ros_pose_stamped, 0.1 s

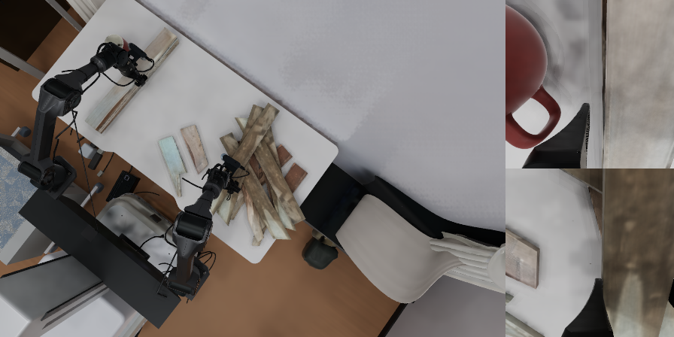R 340 -201 73, 1 -2 -100, 6 -100 2, 62. L 467 368 47, -4 1 -100, -4 -100 -1, 89. Camera 356 -325 1443, 7 5 -100, 59 -81 0
right_pose: {position: {x: 0.3400, y: -0.2014, z: 0.0727}, orientation: {x: 1.000, y: 0.029, z: 0.003, w: 0.010}}
right_gripper: {position: 0.0622}
left_pose: {position: {x: 0.4672, y: 0.3681, z: 0.0467}, orientation: {x: -1.000, y: 0.020, z: 0.019, w: 0.007}}
left_gripper: {position: 0.0890}

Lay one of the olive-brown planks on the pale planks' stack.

right_pose: {position: {x: 0.3401, y: -0.2015, z: 0.0726}, orientation: {x: 1.000, y: 0.028, z: 0.003, w: 0.010}}
right_gripper: {position: 0.0212}
left_pose: {position: {x: 0.4689, y: 0.3690, z: 0.0564}, orientation: {x: -1.000, y: 0.020, z: 0.013, w: 0.007}}
left_gripper: {position: 0.0900}
